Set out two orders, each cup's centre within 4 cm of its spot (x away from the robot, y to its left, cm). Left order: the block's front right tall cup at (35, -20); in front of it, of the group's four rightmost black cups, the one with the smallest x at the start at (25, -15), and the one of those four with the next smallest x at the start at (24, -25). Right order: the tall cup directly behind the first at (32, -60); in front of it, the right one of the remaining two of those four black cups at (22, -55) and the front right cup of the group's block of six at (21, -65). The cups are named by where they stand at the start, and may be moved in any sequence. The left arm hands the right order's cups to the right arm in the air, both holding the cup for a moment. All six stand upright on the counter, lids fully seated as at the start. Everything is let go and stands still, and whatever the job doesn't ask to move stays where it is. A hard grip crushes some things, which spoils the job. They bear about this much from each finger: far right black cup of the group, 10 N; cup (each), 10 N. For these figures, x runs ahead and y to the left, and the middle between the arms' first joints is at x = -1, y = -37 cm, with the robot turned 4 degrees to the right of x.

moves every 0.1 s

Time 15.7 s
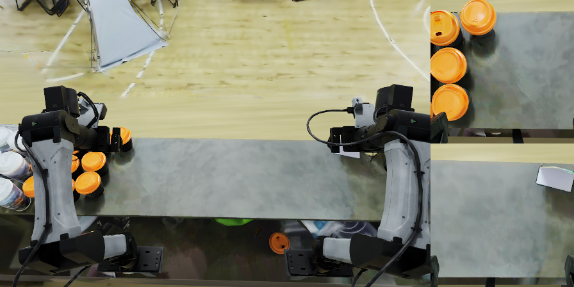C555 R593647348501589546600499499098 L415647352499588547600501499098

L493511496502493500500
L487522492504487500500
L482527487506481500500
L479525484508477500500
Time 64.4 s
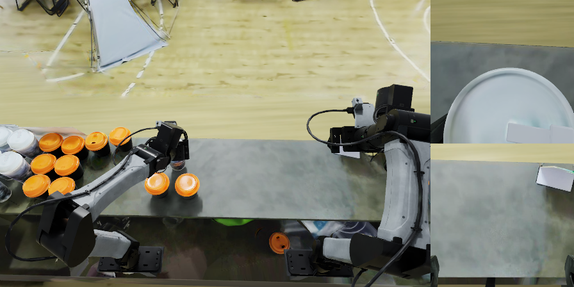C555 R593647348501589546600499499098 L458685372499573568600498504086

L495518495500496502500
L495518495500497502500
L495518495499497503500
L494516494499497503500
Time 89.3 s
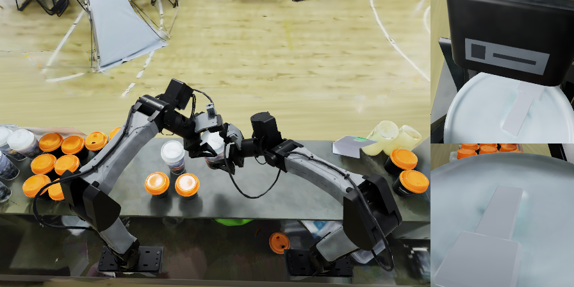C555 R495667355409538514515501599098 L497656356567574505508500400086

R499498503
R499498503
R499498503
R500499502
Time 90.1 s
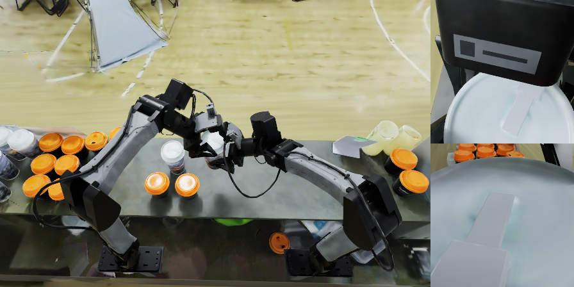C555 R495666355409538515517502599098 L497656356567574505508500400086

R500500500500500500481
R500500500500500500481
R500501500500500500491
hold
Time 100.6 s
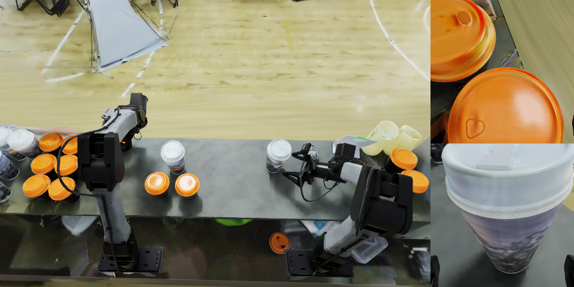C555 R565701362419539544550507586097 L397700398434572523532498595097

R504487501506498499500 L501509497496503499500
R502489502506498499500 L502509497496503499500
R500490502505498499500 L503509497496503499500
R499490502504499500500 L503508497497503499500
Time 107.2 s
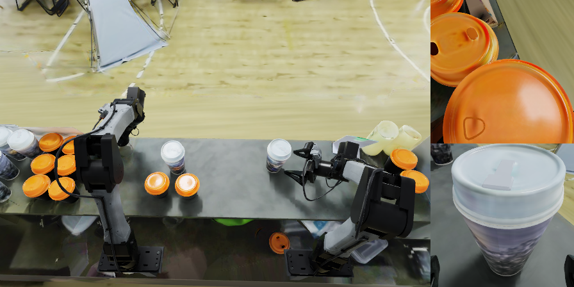C555 R566698362419537545549502587097 L398693397436573522534502594088

L502496501
L502498501
hold
hold
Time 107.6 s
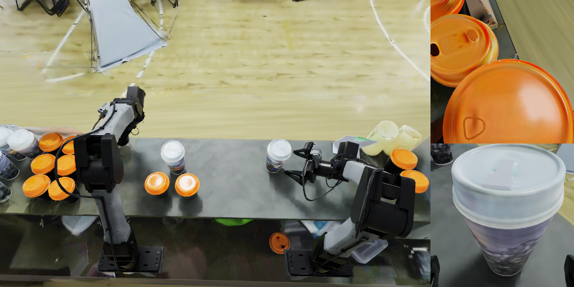C555 R566698362419537545549502587097 L398693397436573522533501594088

hold
L509489498500508500500
L516478495500517500500
L521469491499524500500
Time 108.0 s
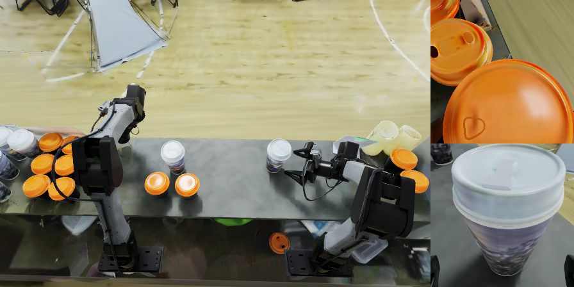C555 R566698362419537545549502587097 L400688397438573529540498592088

L524469488497528501500
L524476487495530501500
L525483487493531501500
L526486488492531501500
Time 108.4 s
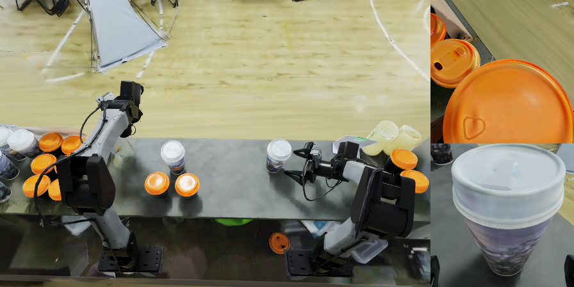C555 R566698362419537545549502587097 L407674394447571546562496578088

L528485489493532502500
L530486490494532502500
L530487489494532501500
L532490489494532501500
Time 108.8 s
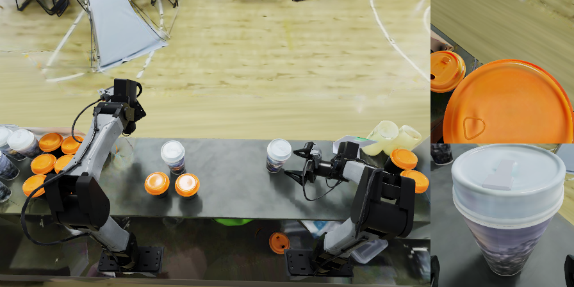C555 R566698362419537545549502587097 L415664391461571559581497558088

L533493488494533501500
R501485500 L536498486494533502500
R502470499 L537501485494533502500
R502456501 L539503484494533502500
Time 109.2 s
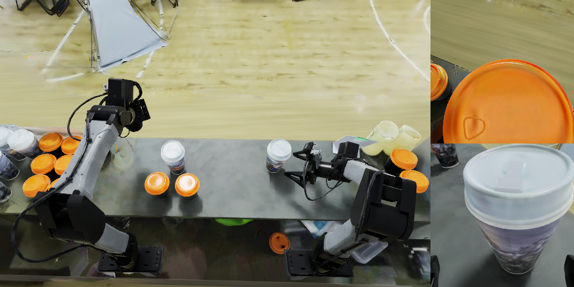C555 R565695360418538543549509587097 L424657388478570568594498533088

R504446508507500498500 L539505484494533501500
R500448507507499498500 L541508483494533501500
R495453504506498498500 L543510482495533501500
R483462502505496499500 L545513481495533501500
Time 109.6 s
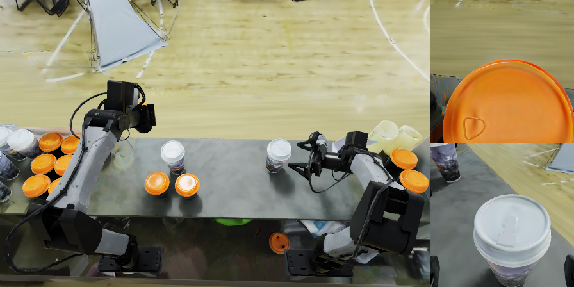C555 R565681361418538544549504587097 L435654383496571570600500505088

R473468500504494499500 L545514480495533501500
R463477498502493500500 L545515480496533501500
R461481499502494499500 L546516480496533501500
R458487497499494500500 L546516479496533501500
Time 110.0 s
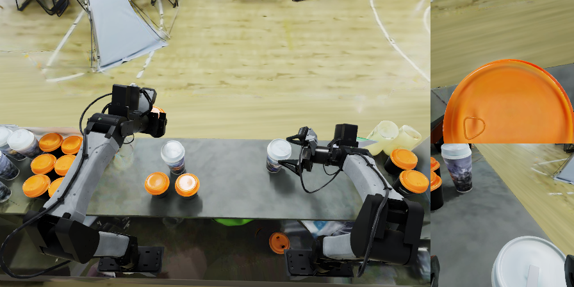C555 R553674361415536538540498592097 L448654379516572568597501477088

R458494493496495501500 L546515478496533501500
R458500492494495501500 L545515478497532501500
R458501492494496500500 L545514477497532500500
R458501493495496500500 L544514477497532500500
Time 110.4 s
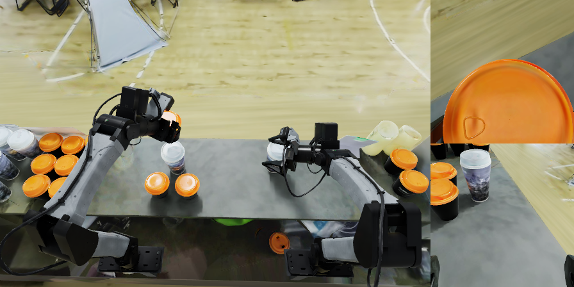C555 R538673358412536530532499595097 L460654373533572560587502450088

R459501493496496500500 L544513476497533500500
R459501493496496500500 L544513478497533500500
R459502494496496499500 L545513480498533500500
R459504495495496499500 L545514483498533499500
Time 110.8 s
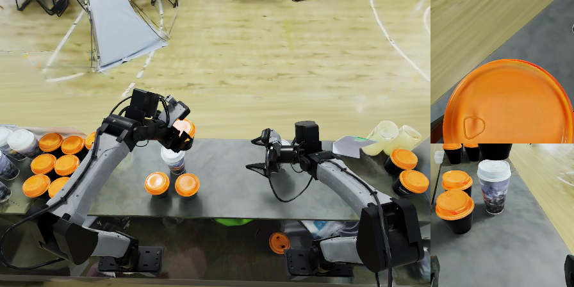C555 R523672355409535523524498597097 L472656366548574547569502428088

R459506497495496498500 L544514483498533499500
R459504499496496498500 L543516483499533499500
R459499501498496499500 L541516483499532498500
R471493505 L531514487499524498500
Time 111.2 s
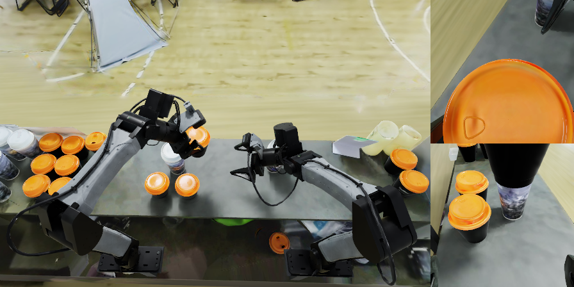C555 R511676352408538514516503599097 L483659362558575532547502412088

R484492506 L528515488499523498500
R493492508 L527515489499522497500
R495492508 L527517489498522498500
R495492507 L521514492498517498500
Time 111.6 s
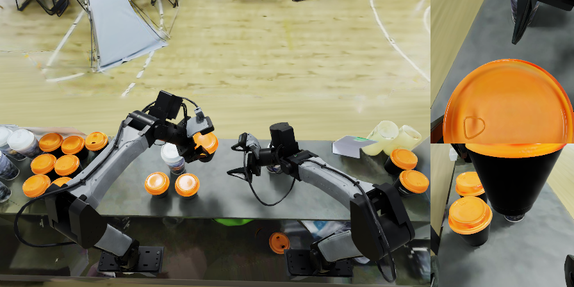C555 R509676352409538514517504598097 L489663359562575522531502405088

R495492506503500500500 L518512493498516497500
R495492506503500500500 L516511493498514497500
R496493504 L516513493498514497500
R498497502 L516514493497513498500
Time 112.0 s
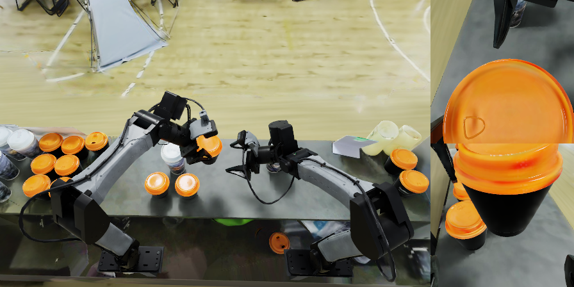C555 R508674353409538515517502598097 L492664358564575516522502402088

L515513494497513498500
L515513494497512498500
L515512494497512497500
L513511494497511497500
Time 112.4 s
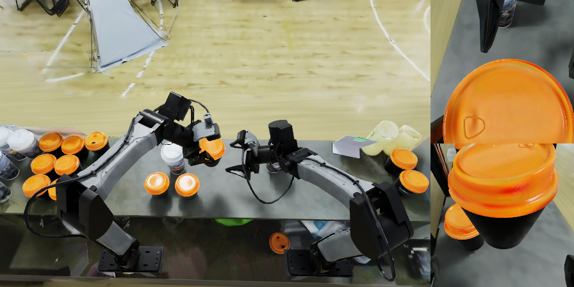C555 R508674353409538515517502598097 L494666357565575511515502401088

L511509495497509497500
L509508496497507497500
L509507497497506497500
L508507497497505498500
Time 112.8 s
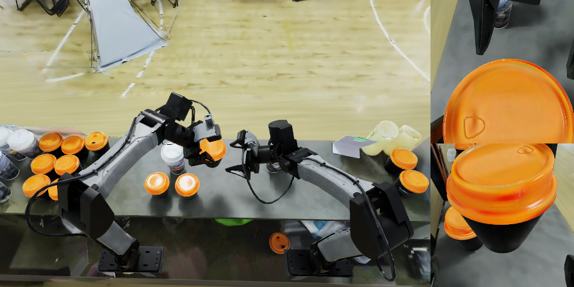C555 R508674353409538515517502598097 L495667356566575510512502401088

L508507497497505498500
L507506497497504498500
L504503498499503498500
L502500499
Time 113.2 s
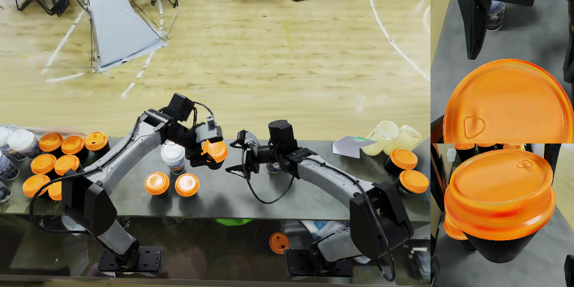C555 R508674353409538515517502598097 L497669356567574505508499400088

hold
hold
hold
hold
hold
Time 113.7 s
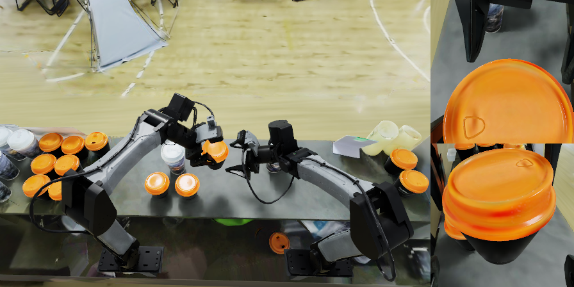C555 R508674353409538515517502598097 L497668355568574505508500400088

hold
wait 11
R492501501
R485502502
R480504504
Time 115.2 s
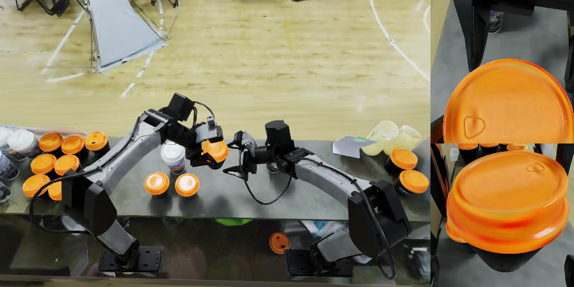C555 R505674353408538513515501599097 L497668356568573505508500400088

R482506507
R489505507
R491505507499503500500
R492503506
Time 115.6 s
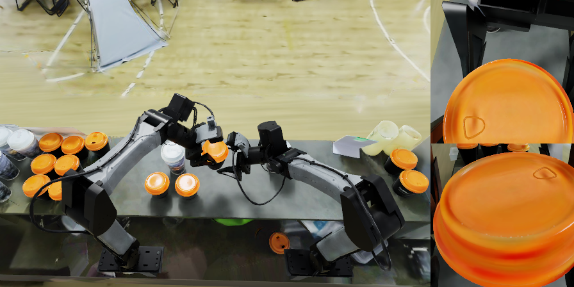C555 R500676353409538513515501599097 L497669356567574505508500400088

R491503506
R492504505
R492503506
R492503506
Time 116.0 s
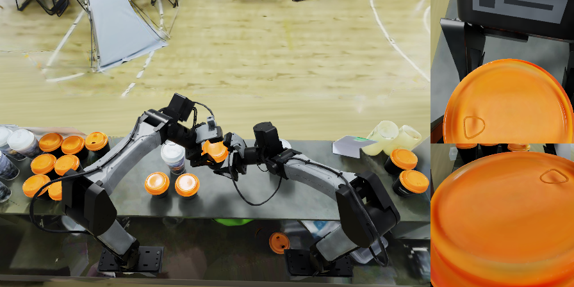C555 R497677354409538513515501599097 L497669356567574505508500400088

R492503506
R495502505
R498501504
R499499504
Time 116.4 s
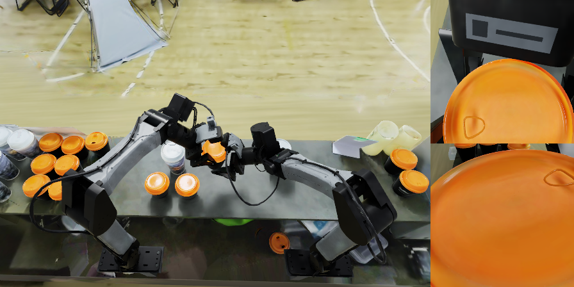C555 R496678354409539514515501599097 L497669356567574505508500400088

R499499504
R499499504
R499499504
R500500503
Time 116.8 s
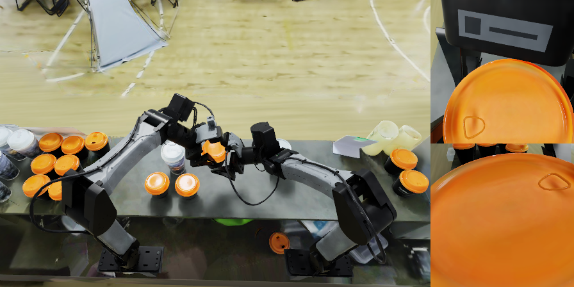C555 R496678355409538515516501599097 L497669356567574505508500400088

hold
hold
hold
hold
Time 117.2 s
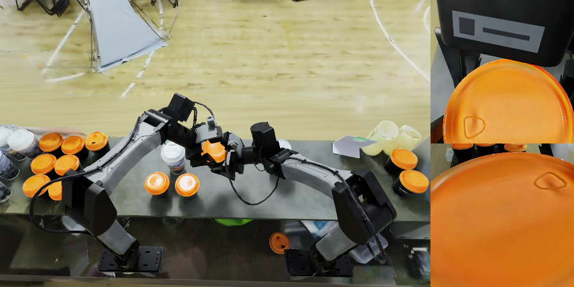C555 R496678355409538515517502599097 L497669356567574505508500400088

R500500500500500500476
R500500500500500500476
R500500500500500500489
hold
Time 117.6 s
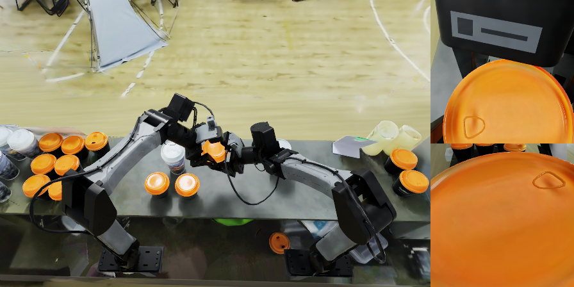C555 R496678355409538515517502598075 L497669356567574505508500400088

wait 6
R500498500
R500496500
R500496500
R500496500
R500496500
R500496500
R500496500
R500496500
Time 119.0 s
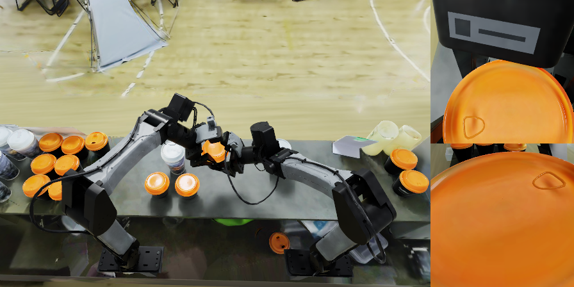C555 R496678355409539515517502598075 L497669356567574505508500400088

R500496500
R500497500
R500497500
R500497500
R500497500
R500497500
R500497500
R500497500
R500497500
R500497500
R500497500
R500497500
R500497500
R500498500
R500498500
R500498500
R500498499
R500498499
hold
L500501500499500500510
